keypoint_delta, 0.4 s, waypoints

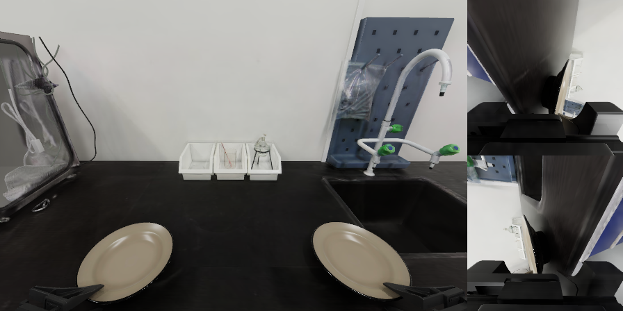R 359 472 237, -23 41 88, 6 91 -41, 52. L -301 474 231, 24 43 87, 6 -90 42, 52. Camera 512, 0 44 90, 100 -1 0

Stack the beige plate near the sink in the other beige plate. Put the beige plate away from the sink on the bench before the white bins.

R502496507498494502503503501 L499495508498500500496493506
